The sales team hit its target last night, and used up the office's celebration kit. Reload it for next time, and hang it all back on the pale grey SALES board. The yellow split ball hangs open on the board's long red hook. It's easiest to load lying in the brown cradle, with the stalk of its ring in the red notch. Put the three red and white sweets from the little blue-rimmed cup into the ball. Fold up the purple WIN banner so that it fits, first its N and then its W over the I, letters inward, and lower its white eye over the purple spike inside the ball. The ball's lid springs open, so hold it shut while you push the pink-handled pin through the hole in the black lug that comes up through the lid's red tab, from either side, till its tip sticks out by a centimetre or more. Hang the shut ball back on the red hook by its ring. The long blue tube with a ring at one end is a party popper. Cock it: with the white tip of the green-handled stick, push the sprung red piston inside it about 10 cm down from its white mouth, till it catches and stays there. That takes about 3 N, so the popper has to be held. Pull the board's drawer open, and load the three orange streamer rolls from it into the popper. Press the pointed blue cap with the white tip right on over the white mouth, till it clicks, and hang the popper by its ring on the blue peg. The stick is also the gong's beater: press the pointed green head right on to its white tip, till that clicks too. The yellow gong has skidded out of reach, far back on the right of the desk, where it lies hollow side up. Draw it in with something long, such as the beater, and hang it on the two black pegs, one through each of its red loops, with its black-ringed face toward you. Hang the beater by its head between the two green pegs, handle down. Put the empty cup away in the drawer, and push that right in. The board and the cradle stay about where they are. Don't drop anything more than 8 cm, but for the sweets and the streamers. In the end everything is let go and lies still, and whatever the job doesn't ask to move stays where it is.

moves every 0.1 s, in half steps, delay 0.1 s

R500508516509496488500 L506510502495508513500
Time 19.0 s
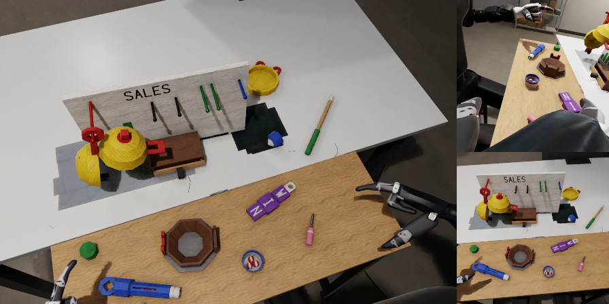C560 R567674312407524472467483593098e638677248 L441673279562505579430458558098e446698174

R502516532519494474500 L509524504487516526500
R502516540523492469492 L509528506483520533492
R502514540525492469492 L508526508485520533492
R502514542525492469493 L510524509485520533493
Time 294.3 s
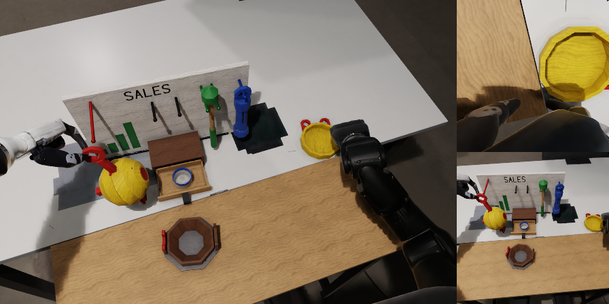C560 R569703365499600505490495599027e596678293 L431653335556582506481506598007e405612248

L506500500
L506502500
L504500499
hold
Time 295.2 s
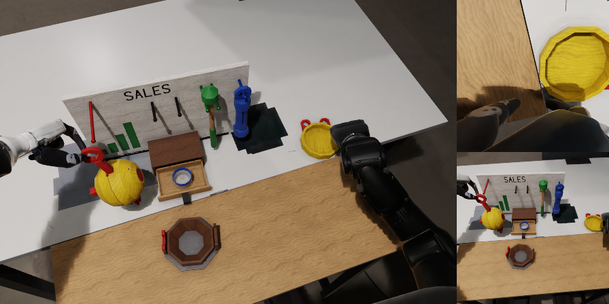C560 R569703365499600505490495599027e596678293 L430654335549587507479505598007e406610248

L507494514506502526496
L504494516505502528496e521460514
L503494511504502517496e516466508
L505488505504502507496
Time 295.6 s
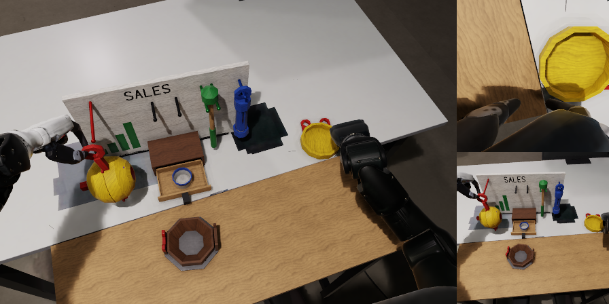C560 R569703365499600505490495599027e596678293 L431655337534594508479499598007e408606250

L503490505
L499496502
hold
L497498503
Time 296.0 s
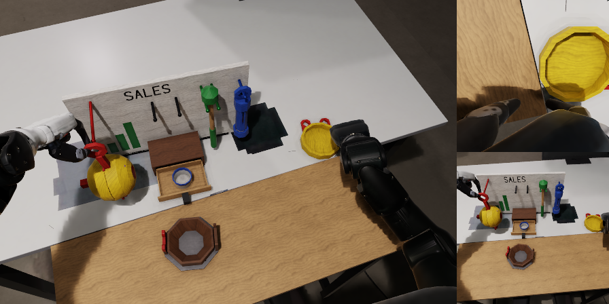C560 R569703365499600505490495599027e596678293 L432654338533594509480498598007e409604251

L498498501
hold
hold
hold
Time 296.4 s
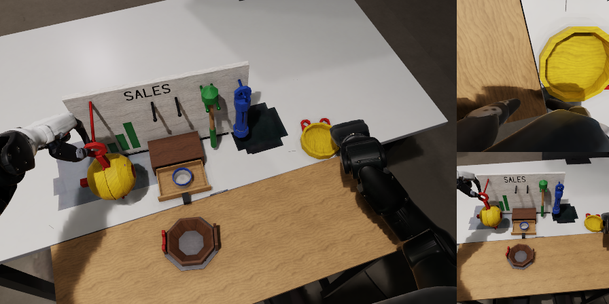C560 R569703365499600505490495599027e596678293 L432654338532594510480497598007e409604251

L496498507
L495498511
L496500514
L501502513
L501504513e516486517
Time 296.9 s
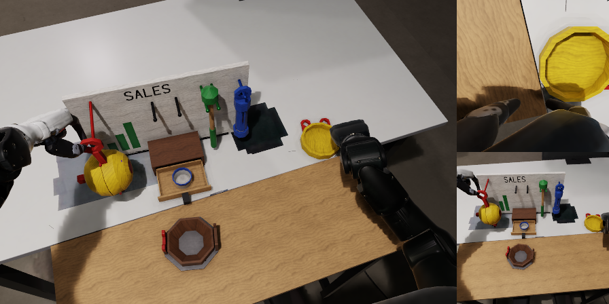C560 R569703365499600505490495599027e596678293 L430653340532594511478496598007e410604252

L501504513e517484515
L500500515
L501496519
L502502515
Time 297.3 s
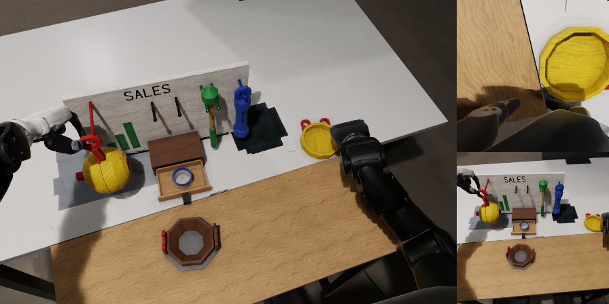C560 R569703365499600505490495599027e596678293 L429653342532594510479497598007e412602254

L501506513
L501508513
L501508513e516494517
L503506513e518492517
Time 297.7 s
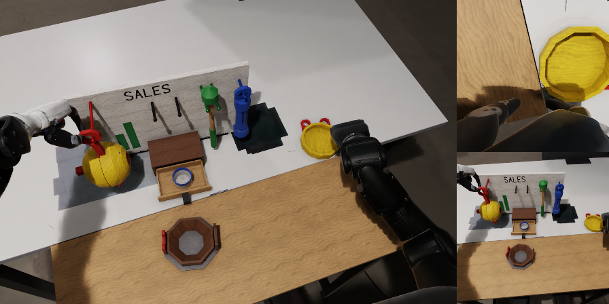C560 R569703365499600505490495599027e596678293 L428654345532594511478496598007e414603256

L500502516
L504498517
L506508510
L507516506
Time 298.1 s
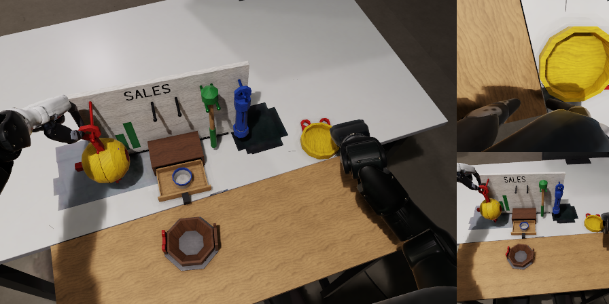C560 R569703365499600505490495599027e596678293 L427654348532594511478496598007e416602259

L506516502
L506510500
L506506500
L504506501
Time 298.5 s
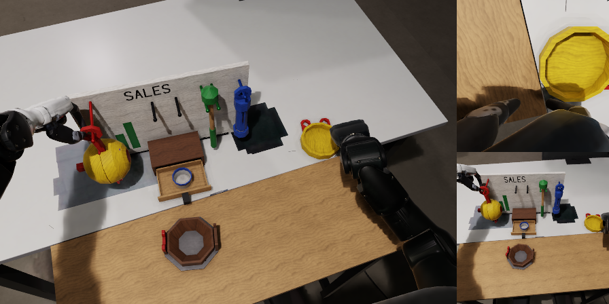C560 R569703365499600505490495599027e596678293 L427655348532594511479496598007e416603260

L504506501
L504506499
L502504499
hold
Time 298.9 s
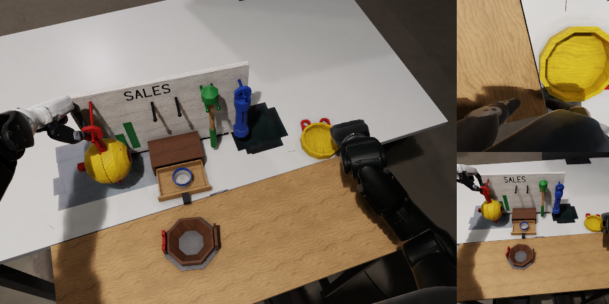C560 R569703365499600505490495599028e596678293 L428655348532594510479496598007e417604260

hold
L502502501500502500514
L502502501500502500506
L500502500500500500518
L498500499500500500517
L498500499500500500509
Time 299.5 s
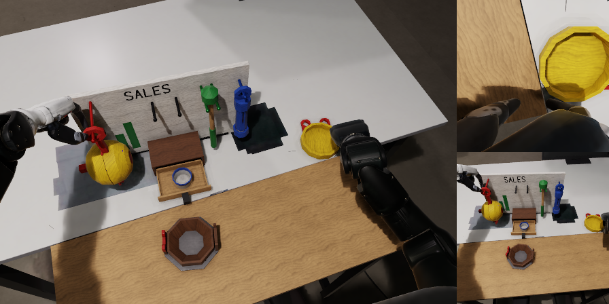C560 R569703365499600505490495599028e596678293 L428656348532594510480496598016e417604260

hold
hold
hold
R476514512500500500506 L485480494
R453528523498500499505 L471458486
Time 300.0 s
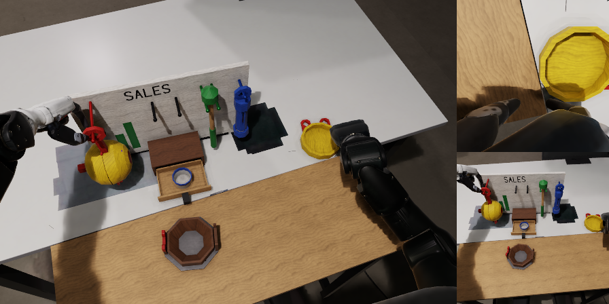C560 R568704365499600505491495599028e595678293 L428656348532594510480497598019e416603260

R457522516 L473464491
R471516509e451522491 L478472474
R490518508e457528483 L487482455
R486528498 L483484454
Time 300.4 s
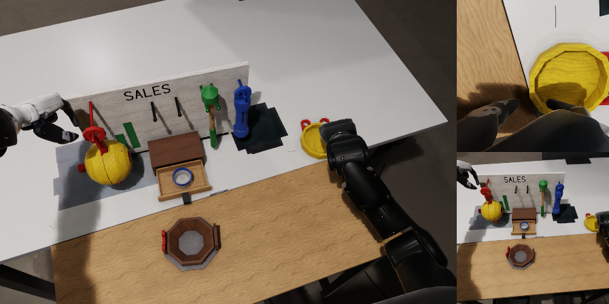C560 R563707369499600505491495599029e587680293 L425650344533594509481497598019e415601256

R491528496 L487486463
R498516499 L496494468
R501512502e473518485 L497498472
R501510502e467520483 L496498476e493480478
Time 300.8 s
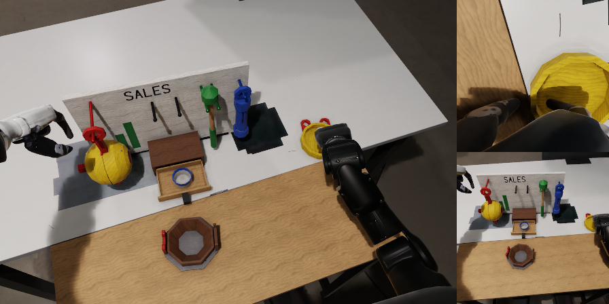C560 R562711368499600504491496599029e583683291 L425649337533594509481497598019e410598249

R491516496 L494498482e497480481
R493514496 L498496483
R500508500 L500496485504500501500
R501506502e471512486 L498498485
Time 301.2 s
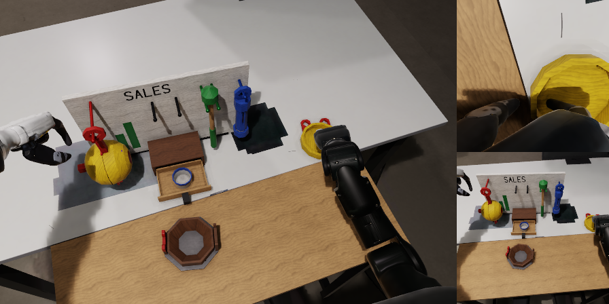C560 R561713368498600504491496599029e579685289 L425649334533594510481496598019e410595246

R501506502e465514485 L496500484
R488510497499500504468 L494500490e502486492
R492506498500500500468 L495500497e505486497
R499500502502500499494
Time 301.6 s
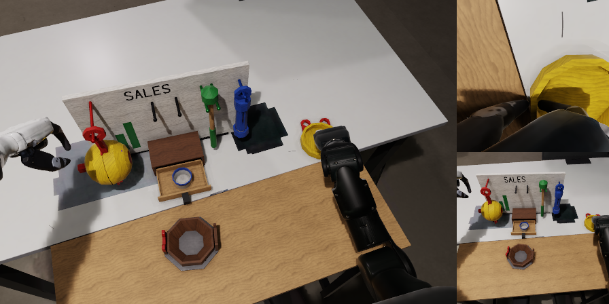C560 R561714368498600504491496600007e575687287 L425649331533594511480496598019e409594244

L502496501
hold
hold
hold
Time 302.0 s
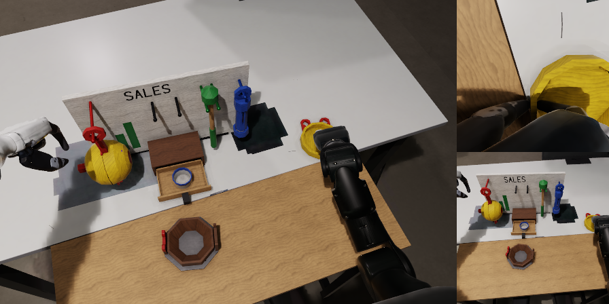C560 R561714368499600505491495599006e575687287 L424648331532594511480495598019e409593243

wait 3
R497472497
R494444492
R483444485497488512498
R475454483494476521498e505494505
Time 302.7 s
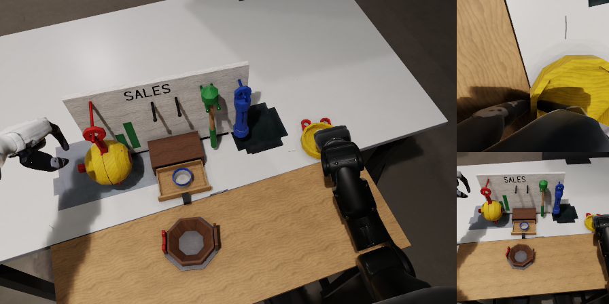C560 R560710366497600503489497599006e576686288 L424648331532594511480495598019e409593243

R478468474490474522498e536496505 Le509488504
R471474468490476524498 Le511484505
R494474467490476514498e596466519 L514504495514508504505
R505472472493476513498 L534508490529514501505
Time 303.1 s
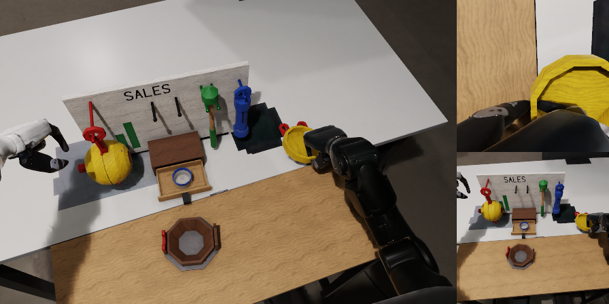C560 R550704359478597493470500595006e586683291 L425649332532594513481493598019e409592243

R485472469491476518498 L537518477532516498505
R474476464488476522498 L530524471530516497505
R477476463488476522498 L530526471530516497506
R477476463488476524498 L532526471530514497505
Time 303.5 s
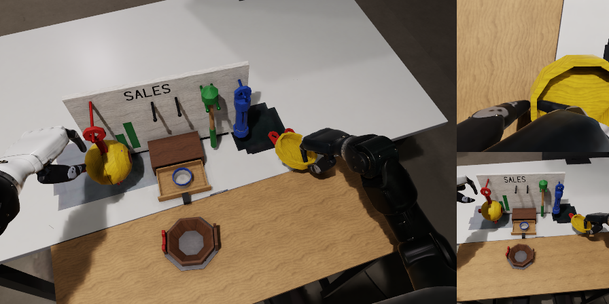C560 R545699352466592480453501588006e594680292 L433649330533589532494469595022e405595237

R475476462487478526498 L532530471530514497505
R475476462487478526498e532484502 L532532471530516497505
R475476462485478525498e534480505 L532534471528516497505
R482478466486480521498 L532534473526514496505
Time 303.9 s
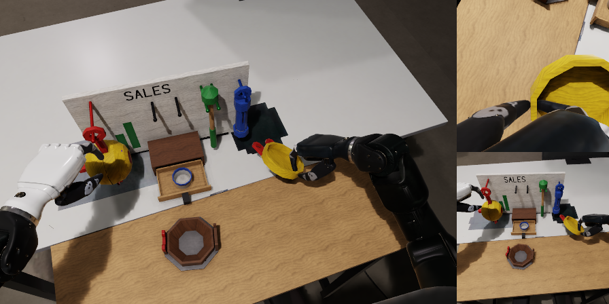C560 R537694343453581464438498578006e597679291 L441651326538579549505445584024e401602234

R476476467486480523498 L532534473528514497506
R468476463485480527498e514490502 L534536474528516497505
R467476460484482529498e518490501 L534538474526516496505
R477478463485482525498 L538538475525516498505
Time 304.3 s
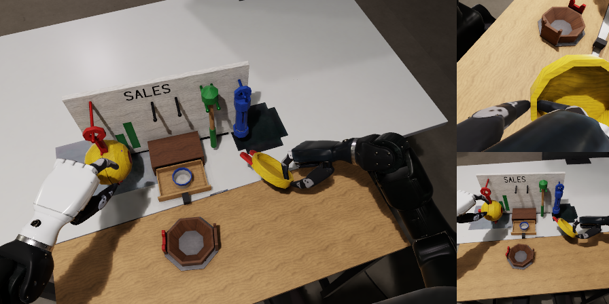C560 R531689335445566449428494569006e600678292 L448654322544564563514426566027e399610235

R477476463483482525498 L539538477525516498505
R471476461483482527498 L539538479525516498505
R465474458480482530498e504498501 L536538480525516498506e499576512
R465474458478484529498e508496500 L534538482527514499505e498584506
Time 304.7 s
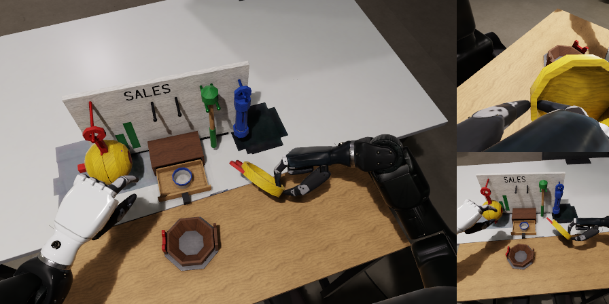C560 R525683327441548435422486560006e599679291 L457656318553549569522413544030e399620239

R475482462481486524498 L530538481528512497505
R473476462480488528498 L534542480526514496505
R467474458477488531498e489512493 L538538481525516498505e511586505
R467474458477486531498e491510494 L538534483527516499505e511602490
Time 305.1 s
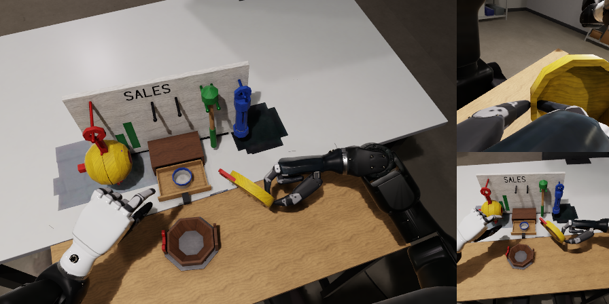C560 R519677319440525424420478555006e598680290 L464659314561531573526405518032e400634240

R483490477488492513498 L517532490512508495500
R485490479488496513498 L515534489507506496505
R482482475485494519498 L524524486515510498505
R480484474485494519498e490512491 L526520488516512496500e520574489
